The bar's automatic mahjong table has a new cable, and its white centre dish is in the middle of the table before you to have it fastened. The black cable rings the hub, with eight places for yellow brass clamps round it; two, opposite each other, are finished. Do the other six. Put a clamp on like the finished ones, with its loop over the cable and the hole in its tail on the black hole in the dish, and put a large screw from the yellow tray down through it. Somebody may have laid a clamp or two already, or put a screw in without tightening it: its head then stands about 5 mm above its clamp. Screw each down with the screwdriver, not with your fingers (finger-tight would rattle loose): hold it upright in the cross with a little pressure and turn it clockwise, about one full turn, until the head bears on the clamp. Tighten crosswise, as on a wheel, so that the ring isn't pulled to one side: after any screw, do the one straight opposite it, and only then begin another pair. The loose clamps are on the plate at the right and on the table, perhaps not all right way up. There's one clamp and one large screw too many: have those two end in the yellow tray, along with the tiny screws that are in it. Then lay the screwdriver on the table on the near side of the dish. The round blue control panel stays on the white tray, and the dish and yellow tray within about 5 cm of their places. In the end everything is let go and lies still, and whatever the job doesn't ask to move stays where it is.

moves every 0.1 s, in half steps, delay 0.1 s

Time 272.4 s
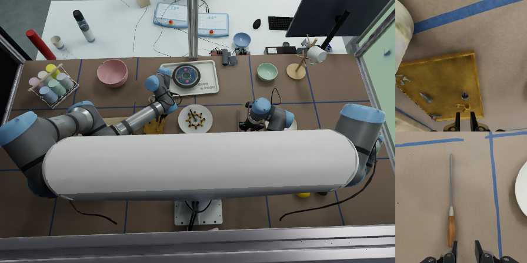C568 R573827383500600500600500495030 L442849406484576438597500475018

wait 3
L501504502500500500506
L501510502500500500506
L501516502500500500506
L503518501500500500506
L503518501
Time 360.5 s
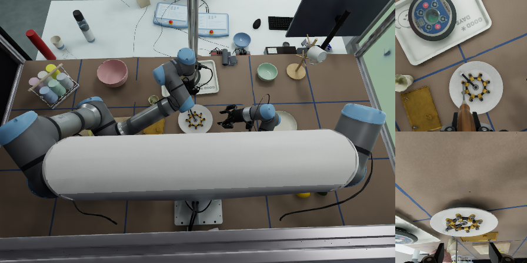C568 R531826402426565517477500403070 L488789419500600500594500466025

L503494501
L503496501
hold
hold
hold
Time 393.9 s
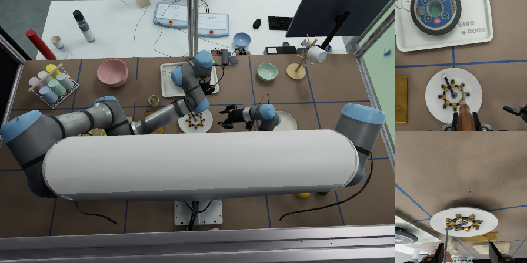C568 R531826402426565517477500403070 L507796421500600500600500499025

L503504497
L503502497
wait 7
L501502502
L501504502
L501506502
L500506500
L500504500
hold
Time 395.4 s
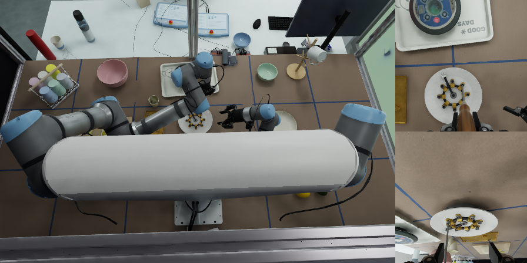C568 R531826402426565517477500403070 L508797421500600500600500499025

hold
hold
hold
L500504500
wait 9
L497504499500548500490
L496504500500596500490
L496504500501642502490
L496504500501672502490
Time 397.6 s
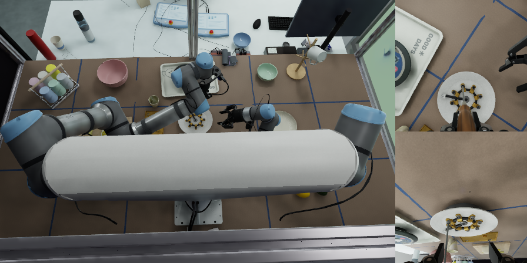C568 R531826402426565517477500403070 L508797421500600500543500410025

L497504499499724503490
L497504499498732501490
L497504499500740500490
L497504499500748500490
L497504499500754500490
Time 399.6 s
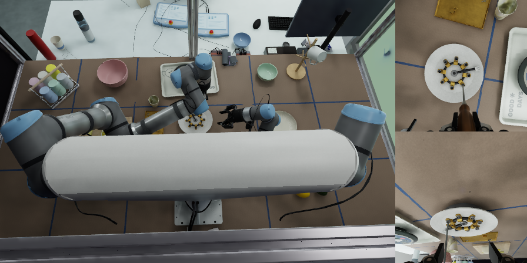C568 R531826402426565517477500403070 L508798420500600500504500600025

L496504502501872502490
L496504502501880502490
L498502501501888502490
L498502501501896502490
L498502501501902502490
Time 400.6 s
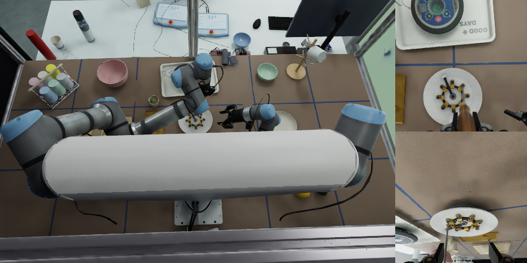C568 R531826402426565517477500403070 L508798421500600500599500485025

L499500498498660501490
L499500498498620501490
L501500497500580500490
L501500497500544500490
L501500497500522500490
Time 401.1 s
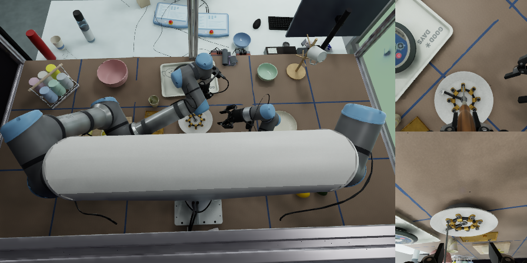C568 R531826402426565517477500403070 L508798421500600500569500428025

L501500497500510500490
hold
hold
hold
L500464500
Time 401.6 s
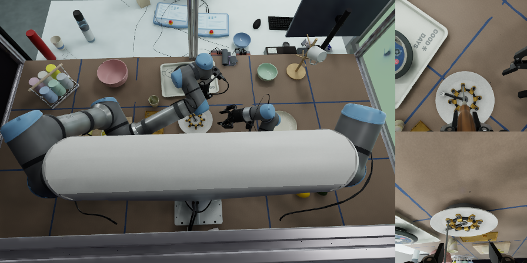C568 R531826402426565517477500403070 L508798421500600500566500425025

L500428500
L500430500500454500490
L503434503500410500490
L503456501500366500490
L503472501500338500490
L503482501502324499490
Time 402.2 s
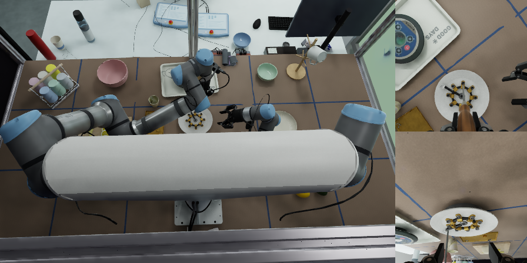C568 R531826402426565517477500403070 L507791421499600499590500456025

L503486503502318499490
L503488503502312499490
L503490503502308499490
L502492504502304499490
L502492504502298499490
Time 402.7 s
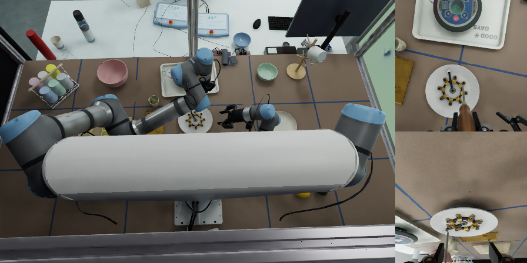C568 R531826402426565517477500403070 L508790421499600500591501542025

L501492502502294499490
L501494502500290500490
L499494503500284500490
L499494503500280500490
L499494503500276500490
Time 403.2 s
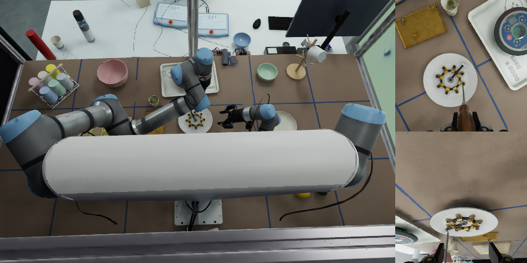C568 R531826402426565517477500403070 L508790421500600500525500597025

L499494503500270500490
L499494503500266500490
L499494503500262500490
L499494503500256500490
L499496503500252500490
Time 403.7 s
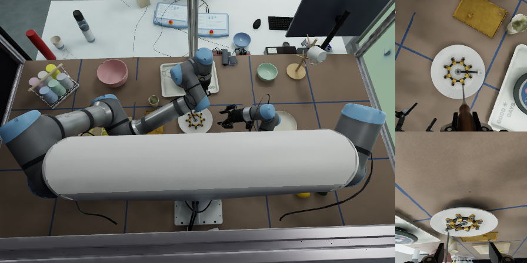C568 R531826402426565517477500403070 L508790421500600499440500580025

L498496501500248500490
L498496501500242500490
L498496501500238500490
L500496500500234500490
L500496500501230502490
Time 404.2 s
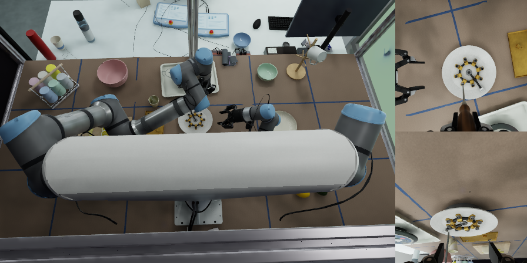C568 R531826402426565517477500403070 L508790421500600499400500504025

L500496500501224502490
L500496500501220502490
L502496499501216502490
L502496499500210500490
L502494499500206500490
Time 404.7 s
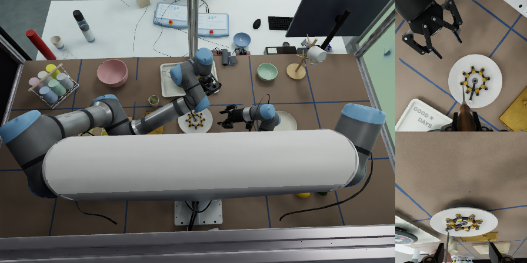C568 R531826402426565517477500403070 L507790421500600499434499425025

L504494500500202500490
L504494500500198500490
L504494500500192500490
L504494500500188500490
L504494500500228500490
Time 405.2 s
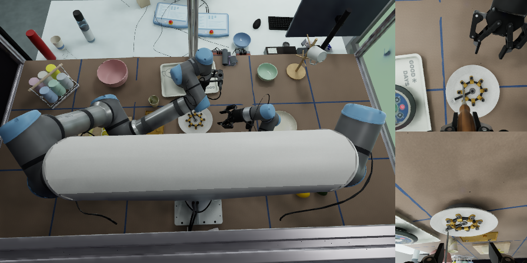C568 R531826402426565517477500403070 L507790421500600499517500401025

L504494500500270500490
L504492500500310500490
L504492500502352499490
L503492503502392499490
L503492503502432499490
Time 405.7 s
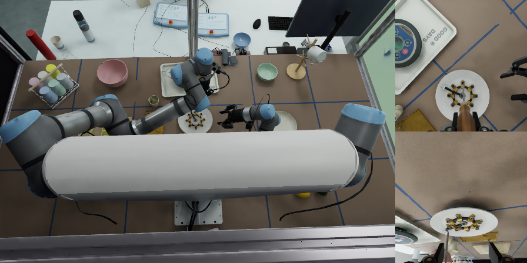C568 R531826402426565517477500403070 L507790421500600499587500451025

L503492503502464499490
L503492501500482500490
L503492501500492500490
L503492501
L503492501
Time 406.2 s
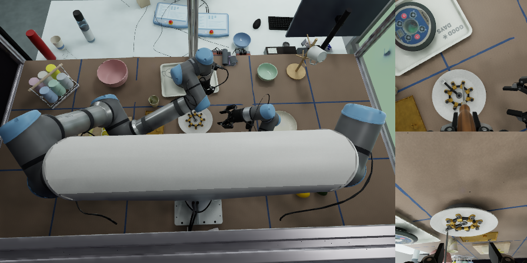C568 R531826402426565517477500403070 L507790420500600500592500462025

L501494502
hold
hold
hold
hold
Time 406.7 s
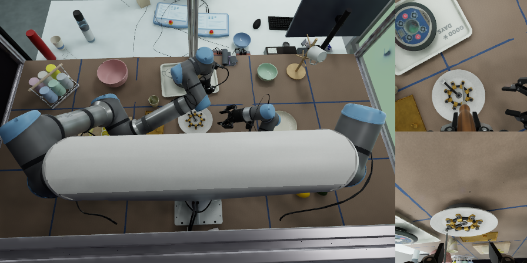C568 R531826402426565517477500403070 L508789421500600500592500462025

hold
hold
L491508489500494500490
L466518458500480500490
L433530420500462500490
L403538383500446500490
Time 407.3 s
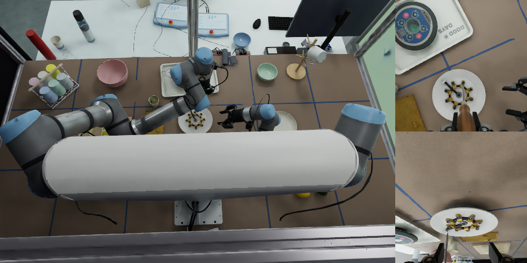C568 R531826402426565517477500403070 L505790418500600500594500466025

L387536366500438500490
L397528379500446500490
L424518411500460500490
L451512443500476500490
L473506468500486500490
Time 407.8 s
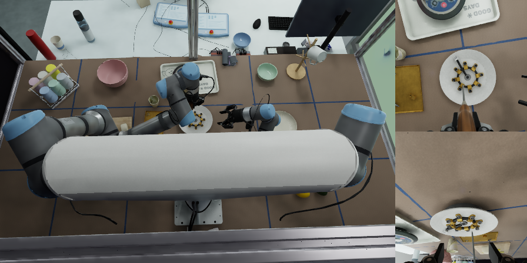C568 R531826402426565517477500403070 L491794402500600500600500492025

L487504484500494500490
L494504492
L498502494
L498502496
hold
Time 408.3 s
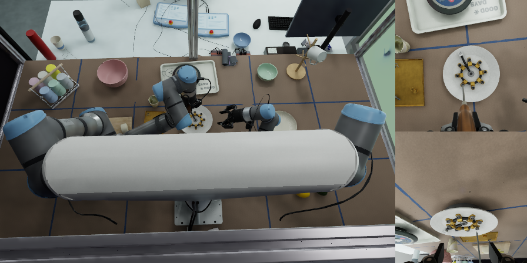C568 R531826402426565517477500403070 L490795400500600500600500494025

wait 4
L500502500
L500504500
L499506498
L499508498
L499508498
L497508499
L497508499
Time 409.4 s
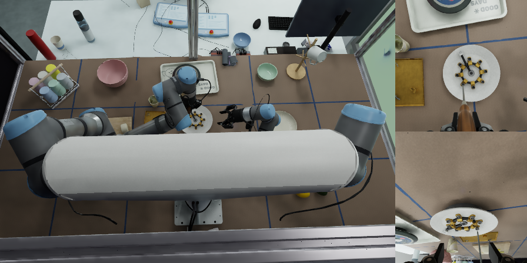C568 R531826402426565517477500403070 L490795400500600500600500494025

L497510497
L499508498
L499506498
hold
hold
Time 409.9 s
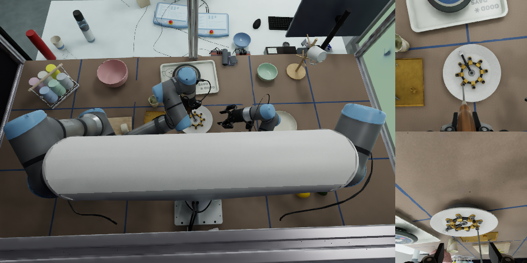C568 R531826402426565517477500403070 L490797399500600500600500494025

hold
L500504500
L500504500
L500506500
L500506500
L500504500
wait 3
L500502500500548500490
L498502501500596500490
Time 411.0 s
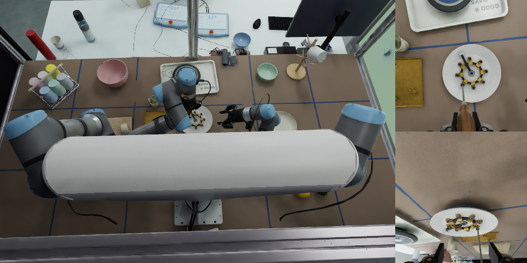C568 R531826402426565517477500403070 L490797400500600500600500493025

L499504503500640500490
L499504503501670502490
L499504503501686502490
L498504501501694502490
L498504501501702502490
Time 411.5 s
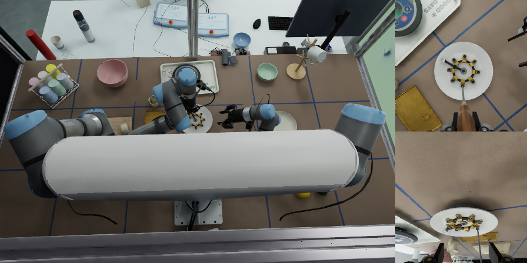C568 R531826402426565517477500403070 L490797400501600500568500427025

L499504498499710503490
L499504498499716503490
L497504499499724503490
L497504499499732503490
L497504499499740503490
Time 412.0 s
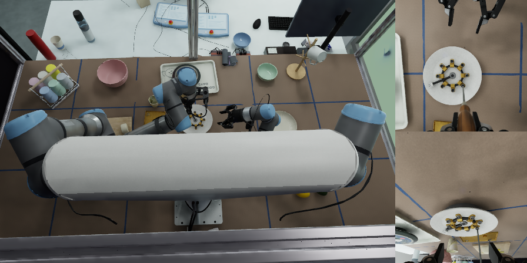C568 R531826402426565517477500403070 L490798400500600500478500402025

L497504499500746500490
L497504499500754500490
L497504499500762500490
L497504499500768500490
L497502497500776500490
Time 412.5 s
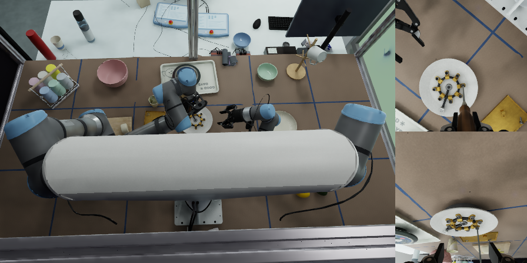C568 R531826402426565517477500403070 L490798400500600500415500448025

L497502497501784502490
L495502498501792502490
L496502500501798502490
L496502500501806502490
L496502500501814502490
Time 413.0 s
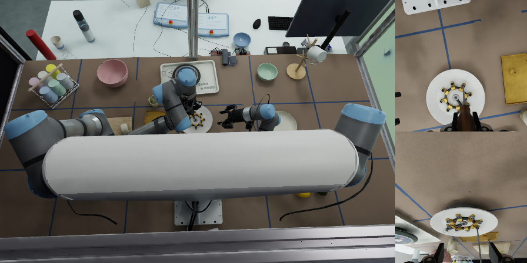C568 R531826402426565517477500403070 L490798400500600500405500533025

L496502500501822502490
L496502500501828502490
L496502502501836502490
L496502502501844502490
L496502502501852502490
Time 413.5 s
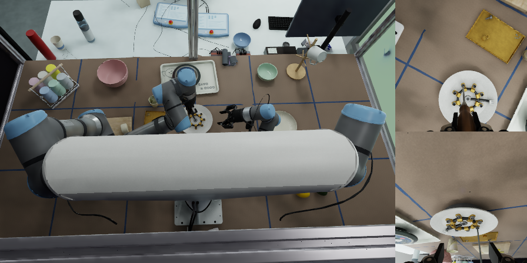C568 R531826402426565517477500403070 L490798400500600500465500594025

L496502502501858502490
L496502502501866502490
L498502501501874502490
L498502501501882502490
L498502501501888502490
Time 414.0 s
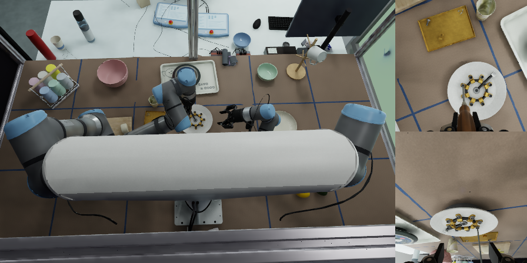C568 R531826402426565517477500403070 L490798400500600500550500586025

L498502501501896502490
L498502501501904502490
L498502501501864502490
L498502501499824503490
L498502501499782503490
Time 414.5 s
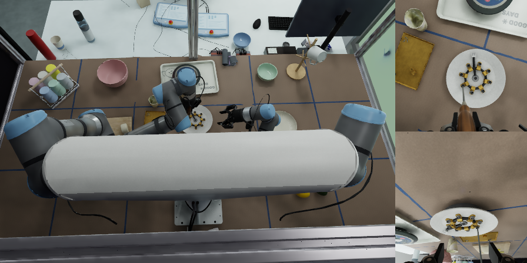C568 R531826402426565517477500403070 L490798400500600500599500516025

L500502500499742503490
L500502500499702503490
L500502500498662501490
L499502498498620501490
L499502498498580501490
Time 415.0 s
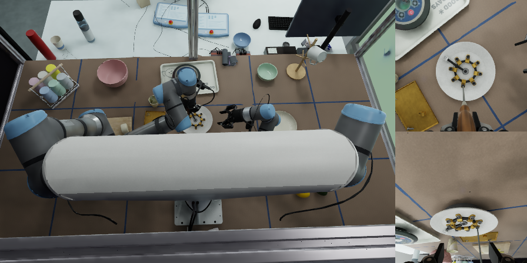C568 R531826402426565517477500403070 L490799400500600500577500436025

L499502498498544501490
L499500498500522500490
L499500498500510500490
hold
hold
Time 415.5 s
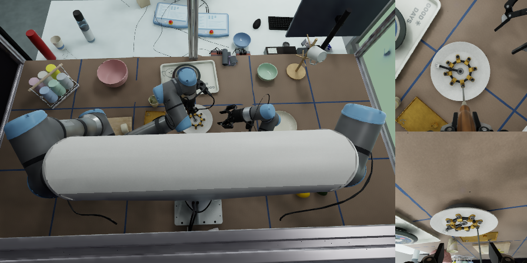C568 R531826402426565517477500403070 L490799400500600500563500422025

hold
L497486499
L497474499
L497474499498454501490
L500474500500406500490
L503478501500362500490
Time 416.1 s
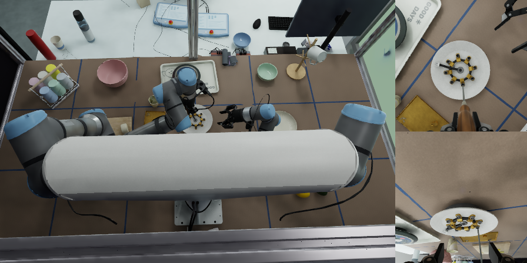C568 R531826402426565517477500403070 L489797400500600500574500433025

L503484501500334500490
L503488501500318500490
L503490501500310500490
L501492502502304499490
L501492502502298499490
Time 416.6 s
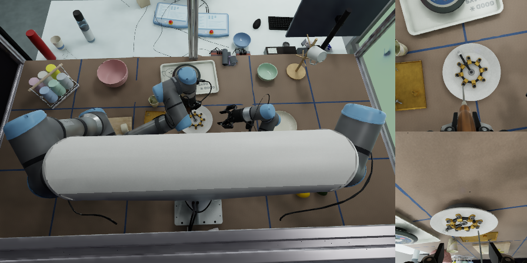C568 R531826402426565517477500403070 L489796400500600499599501513025

L501492502502340499490
L502494504502380499490
L502494504500420500490
L499496503500456500490
L499496503500478500490
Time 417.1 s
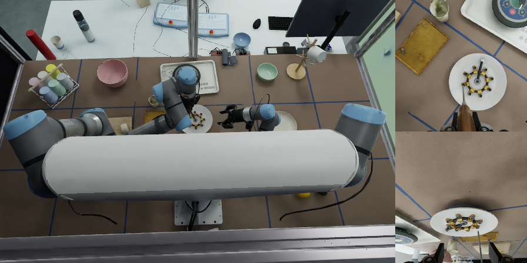C568 R531826402426565517477500403070 L490796400500600500576500565025

L499496503500490500490
L499496503
L499496503
L501496502
hold
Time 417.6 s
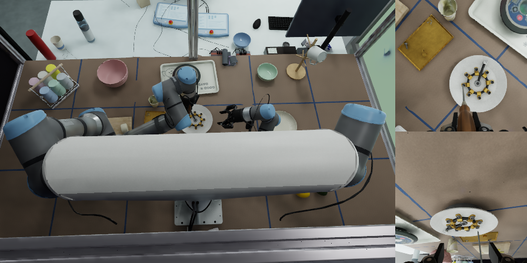C568 R531826402426565517477500403070 L489796400500600500573501568025

hold
hold
hold
hold
hold
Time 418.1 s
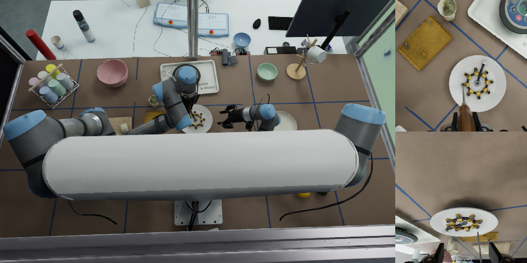C568 R531826402426565517477500403070 L490795400500600500573500568025

hold
L500500496501498497490
L507500486503490492490
L514496472504480483490
L519492454506468473490
L526484439504458463490
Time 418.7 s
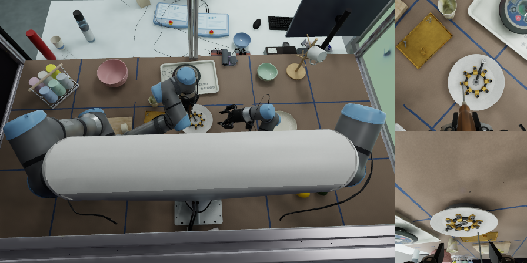C568 R531826402426565517477500403070 L491795399504600501570496571025

L528472424501450458490
L529462416497448453490
L523456413495450454490
L519454418492456457490
L513462433492466466490
